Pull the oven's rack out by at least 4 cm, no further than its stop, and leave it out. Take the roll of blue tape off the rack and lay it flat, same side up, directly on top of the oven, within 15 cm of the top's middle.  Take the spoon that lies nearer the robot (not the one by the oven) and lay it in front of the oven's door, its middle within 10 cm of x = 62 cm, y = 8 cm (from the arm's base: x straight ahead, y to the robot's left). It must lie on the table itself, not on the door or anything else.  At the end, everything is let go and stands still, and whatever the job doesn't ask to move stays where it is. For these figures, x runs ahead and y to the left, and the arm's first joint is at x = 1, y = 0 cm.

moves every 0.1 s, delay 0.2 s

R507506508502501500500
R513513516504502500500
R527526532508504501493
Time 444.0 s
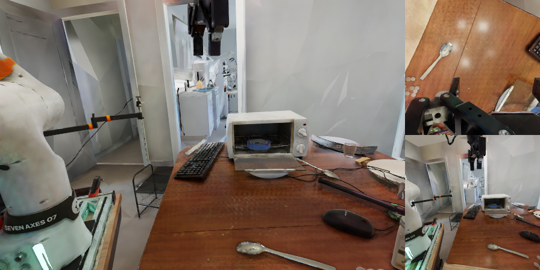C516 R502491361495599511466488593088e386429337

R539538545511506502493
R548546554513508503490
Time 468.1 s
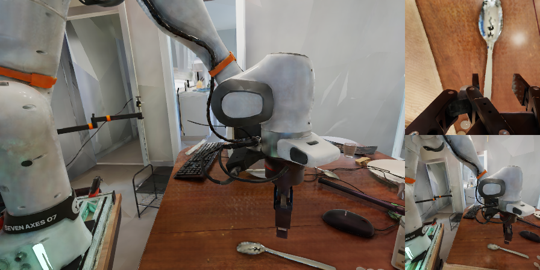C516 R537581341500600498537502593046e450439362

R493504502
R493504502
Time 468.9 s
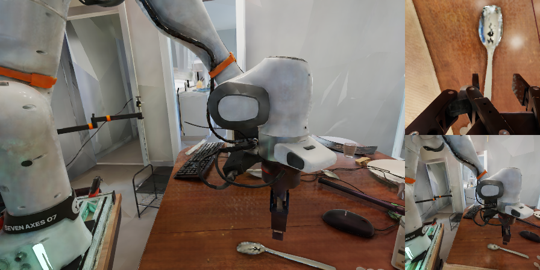C516 R535582341499600500536500593046e450439362

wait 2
R502509500500500499494
R502518500500500499494
R502527498500500500492
R502532496
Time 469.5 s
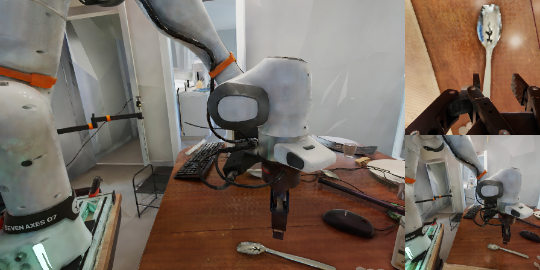C516 R536583342500600501536499593039e450439362

R503532494
R504530494
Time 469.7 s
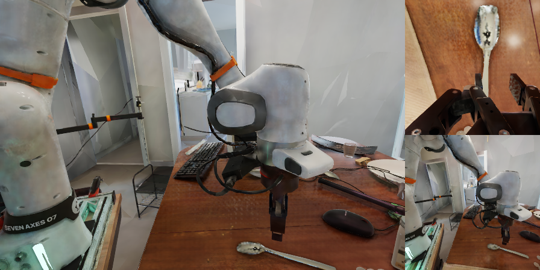C516 R535587343500600502536498593035e452441363

R507526496
R508522496
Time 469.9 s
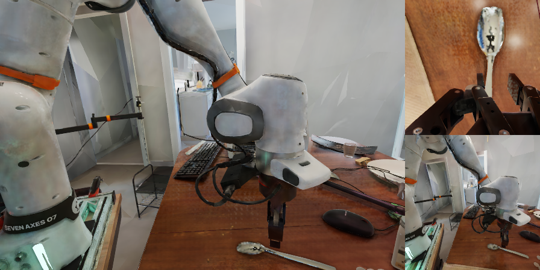C516 R534591342500600501536499593035e455443364

R509519497
R509517497
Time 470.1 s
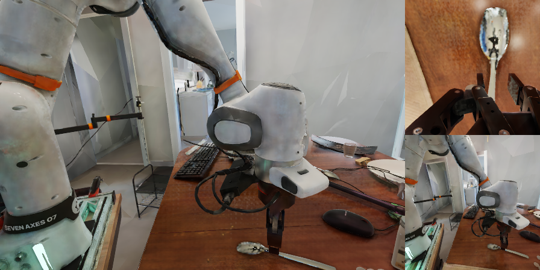C516 R534595342499600501536499593035e457445365

R509512497
R509508497
